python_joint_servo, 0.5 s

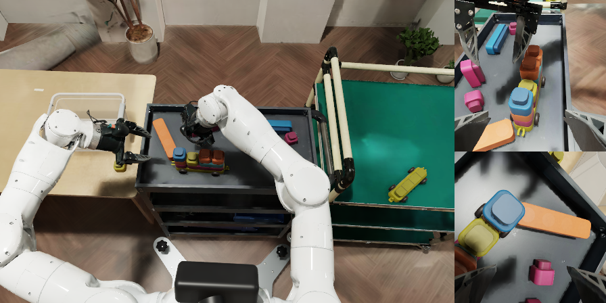R joints 1 -87 3 -50 10 4 70, 555 114 253, 14 39 -91, 72 59 36, 62. L joints -14 -21 21 -78 -60 4 -71, 470 243 298, 16 -77 -62, -98 -17 -4, 67. Camera 8 -3 1199, 45 0 -89, 4 -100 3
right.servo_j([0.015, -1.515, 0.058, -0.871, 0.169, 0.061, 1.223])
right.gripper.move(0.062)
left.servo_j([-0.245, -0.362, 0.361, -1.354, -1.039, 0.069, -1.242])
left.gripper.move(0.067)

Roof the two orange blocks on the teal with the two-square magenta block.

right.servo_j([0.050, -1.497, -0.038, -0.895, -0.004, -0.199, 1.131])
right.gripper.move(0.063)
left.gripper.move(0.068)
